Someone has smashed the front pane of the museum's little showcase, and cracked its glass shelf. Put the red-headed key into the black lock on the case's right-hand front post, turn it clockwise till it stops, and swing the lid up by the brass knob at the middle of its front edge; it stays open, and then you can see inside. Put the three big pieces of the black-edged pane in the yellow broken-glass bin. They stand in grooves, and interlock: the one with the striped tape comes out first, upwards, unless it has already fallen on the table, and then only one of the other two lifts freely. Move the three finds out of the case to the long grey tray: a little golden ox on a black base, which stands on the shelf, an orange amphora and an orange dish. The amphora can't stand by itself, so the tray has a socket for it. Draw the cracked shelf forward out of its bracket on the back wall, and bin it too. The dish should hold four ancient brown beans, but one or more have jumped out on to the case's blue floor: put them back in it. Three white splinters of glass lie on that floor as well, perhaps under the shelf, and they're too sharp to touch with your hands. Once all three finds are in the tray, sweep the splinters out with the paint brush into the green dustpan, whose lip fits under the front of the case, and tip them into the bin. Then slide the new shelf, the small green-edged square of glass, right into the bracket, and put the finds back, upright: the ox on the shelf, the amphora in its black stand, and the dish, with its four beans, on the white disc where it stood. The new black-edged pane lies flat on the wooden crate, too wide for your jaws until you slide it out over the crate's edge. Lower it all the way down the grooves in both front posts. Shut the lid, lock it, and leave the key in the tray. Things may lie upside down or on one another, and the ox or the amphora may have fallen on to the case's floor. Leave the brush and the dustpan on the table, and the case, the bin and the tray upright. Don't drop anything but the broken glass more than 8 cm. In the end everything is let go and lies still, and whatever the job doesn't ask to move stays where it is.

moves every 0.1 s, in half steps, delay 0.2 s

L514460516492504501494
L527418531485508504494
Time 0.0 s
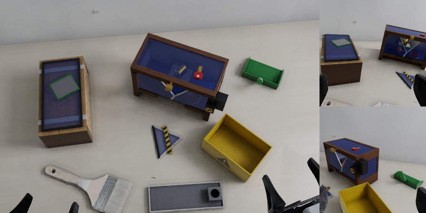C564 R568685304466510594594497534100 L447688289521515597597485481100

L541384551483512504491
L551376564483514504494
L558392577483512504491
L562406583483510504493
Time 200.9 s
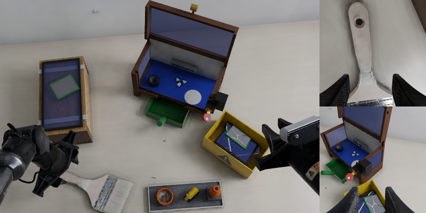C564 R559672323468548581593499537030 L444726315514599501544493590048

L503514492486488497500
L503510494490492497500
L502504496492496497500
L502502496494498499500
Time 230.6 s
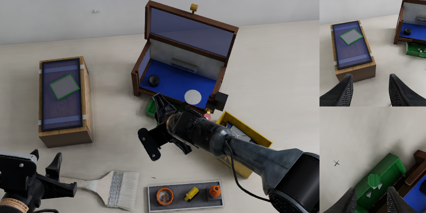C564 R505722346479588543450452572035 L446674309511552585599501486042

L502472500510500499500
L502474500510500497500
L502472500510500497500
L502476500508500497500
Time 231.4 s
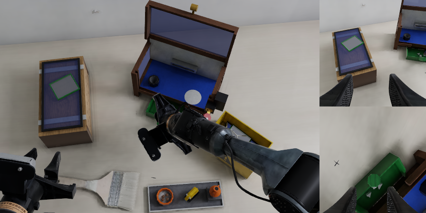C564 R505722346479588543450452572035 L447672308511548587599503486042

hold
hold
hold
hold
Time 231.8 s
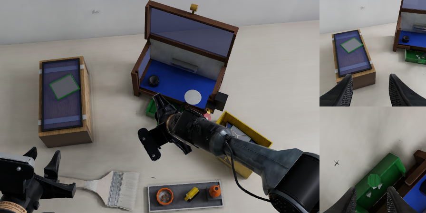C564 R505722346479588543450452572035 L447670309512547587599502485042

R497514510
R494524515
R494530519
R490524519502502504500
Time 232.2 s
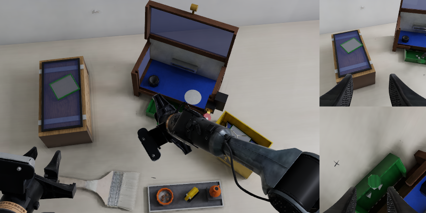C564 R505723346480588543450453572035 L447670309512547587599502485042

R492514517
R492508517503502506500
R492508517503502506500
R490510517
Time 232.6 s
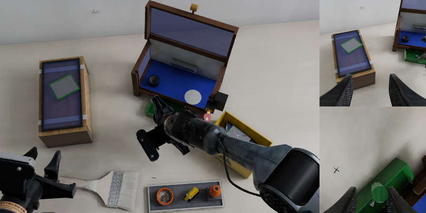C564 R504728348481588542449454573035 L447670309512547587599502485042

R490512517
R492510517
R495506513
R495500512
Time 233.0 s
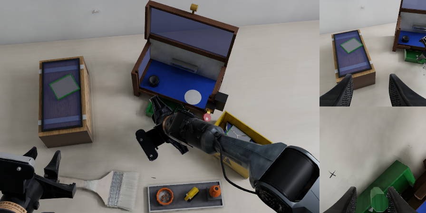C564 R503730349480588543449454572035 L447670309512547587599502485042

R495496510
R495494510
R495496510
R495496510
R497496508
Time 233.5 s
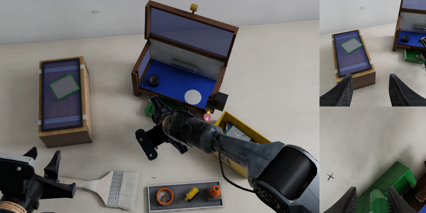C564 R503731350480588543449453572035 L447670309512547587599502485042

R500498504
hold
hold
R500500500500500500465
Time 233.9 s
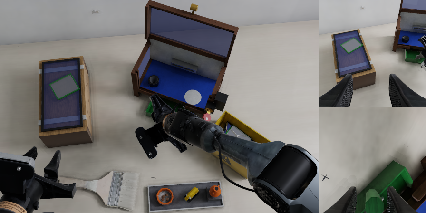C564 R503731351479587544450452572035 L447670309512547587599502485042

R500500498498500500465
R500500498498500500480
R500500500500500498486
R502500500500500498486
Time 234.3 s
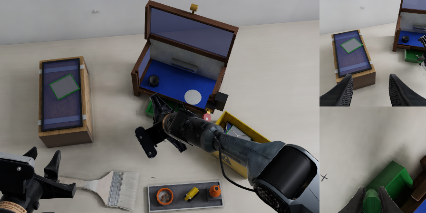C564 R503731351479587544451452572015 L447670309512547588599502485042

R500500498500500498486
hold
hold
hold
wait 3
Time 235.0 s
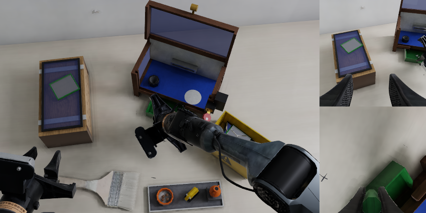C564 R503731351479587544451452572015 L447670309512547588599502485042

R492496481
R486492462
R481488450500502500490
R480482442502502500490
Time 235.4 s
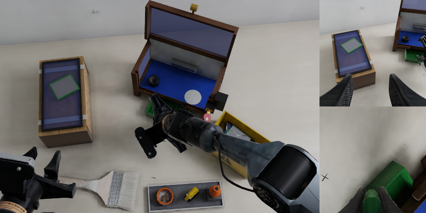C564 R502731350480587544451452573015 L447670309512547588599502485042

R486460446508504497490
R493440451517504494490
R502438442515508496490
R511446431508510499490
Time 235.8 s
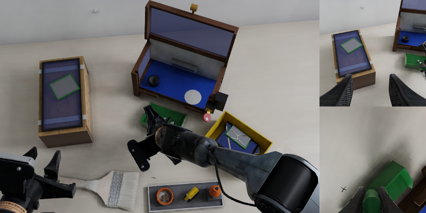C564 R499728341482587546450451572015 L447670309512547588599502485042

R515464437502510500490
R521468436500512500490
R524468430500512500490
R523470438500512500490
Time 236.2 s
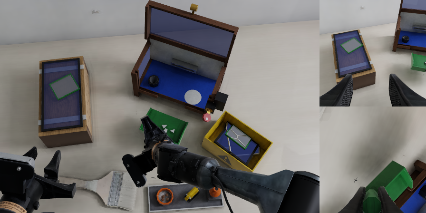C564 R499719331484584552453448571015 L447670309512547588599502485042

R531468435498516500490
R537466434498518500490
R538470442498518500490
R546470443498522500490
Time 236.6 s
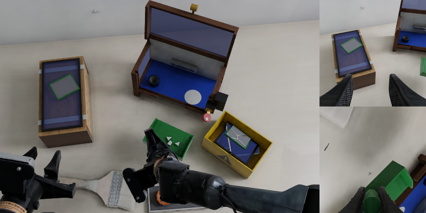C564 R502714321488584553458447574015 L447670309512547588599502485042

R555470439498526500490
R554474447496526500490
R566478463496530500490
R579480474496534500490
